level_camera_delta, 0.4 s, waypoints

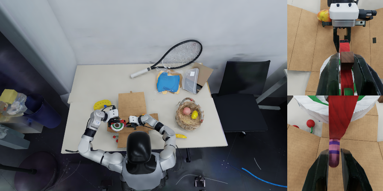R -132 1114 395, -88 46 -12, -14 1 99, 13. L -169 991 390, 68 72 11, 17 0 -99, 14. Camera 1174, -1 86 50, 100 1 0

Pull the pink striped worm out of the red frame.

R512504502500499499496 L500500500501500500486
